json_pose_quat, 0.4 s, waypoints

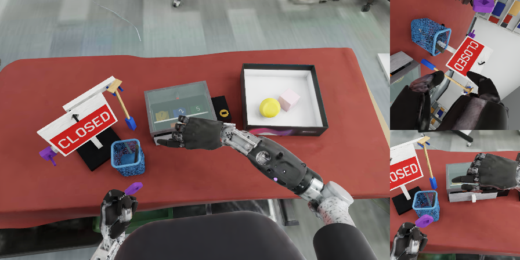R 368 25 205, 33 86 -39, -27 48 83, 38, tips 19 9 142, 21 71 146, 4 36 88, -12 31 84, -31 31 83. L 261 140 169, 30 -46 84, 89 46 -7, 2, tips 14 30 138, 12 57 142, 15 37 84, 30 31 80, 47 27 75. Camera 98 -6 766, 46 -7 -89, -16 -99 -1
{"right": {"position": [0.368, 0.025, 0.205], "rotation": [0.218, -0.030, 0.833, 0.508], "gripper": 0.038, "thumb": [0.019, 0.009, 0.142], "index": [0.021, 0.071, 0.146], "middle": [0.004, 0.036, 0.088], "ring": [-0.012, 0.031, 0.084], "little": [-0.031, 0.031, 0.083]}, "left": {"position": [0.261, 0.140, 0.169], "rotation": [0.814, 0.121, 0.259, -0.505], "gripper": 0.002, "thumb": [0.014, 0.030, 0.138], "index": [0.012, 0.057, 0.142], "middle": [0.015, 0.037, 0.084], "ring": [0.030, 0.031, 0.080], "little": [0.047, 0.027, 0.075]}}

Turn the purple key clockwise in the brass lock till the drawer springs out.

{"right": {"position": [0.275, 0.084, 0.190], "rotation": [0.033, -0.075, 0.822, 0.563], "gripper": 0.045, "index": [0.021, 0.070, 0.146]}, "left": {"position": [0.261, 0.139, 0.169], "gripper": 0.000}}
